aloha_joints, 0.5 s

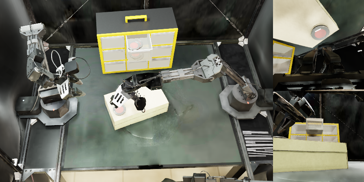R joints 8 42 -41 -14 62 -139, -44 179 141, 13 48 -87, -88 46 12, 24. L joints -77 -51 42 47 97 -83, -58 303 268, 15 -69 -71, 97 23 -1, 61. Camera -747 101 1264, 56 -3 -83, -4 -100 0
[-1.339, -0.894, 0.742, 0.816, 1.689, -1.456, 1.00, 0.144, 0.731, -0.721, -0.237, 1.075, -2.434, 0.39]

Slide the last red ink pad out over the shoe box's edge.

[-1.339, -0.894, 0.742, 0.816, 1.689, -1.456, 1.00, 0.148, 0.735, -0.704, -0.244, 1.059, -2.434, 0.39]
